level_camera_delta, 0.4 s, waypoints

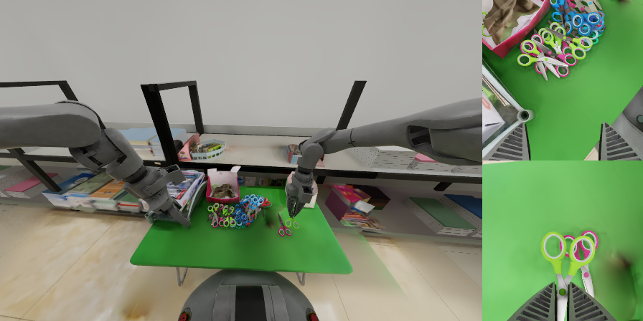R 252 578 423, -5 99 -12, -99 -3 15, 12. L -229 458 329, 21 96 18, 64 0 -77, 82. Base. Camera 658, 0 54 84, 100 0 0

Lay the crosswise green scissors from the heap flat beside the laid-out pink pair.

R544535500499459499488 L500500500499500500501 B500500499
